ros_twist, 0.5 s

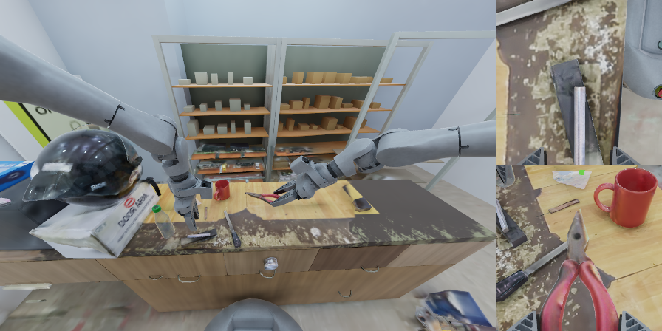R 481 -92 194, 22 64 -73, 95 -33 0, 59. L 420 244 117, 0 0 -100, -99 -10 0, 46. Base. Camera 48 27 636, 84 -1 -54, -1 -100 0

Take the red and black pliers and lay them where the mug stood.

right_twist: {linear: {x: -0.024, y: 0.093, z: 0.061}, angular: {x: -0.01, y: 0.00, z: 0.11}}
right_gripper: {position: 0.018}
left_twist: {linear: {x: 0.000, y: 0.000, z: 0.000}, angular: {x: 0.00, y: 0.00, z: 0.00}}
left_gripper: {position: 0.048}
cmd_vel: {linear: {x: 0.000, y: 0.000}, angular: {z: 0.000}}
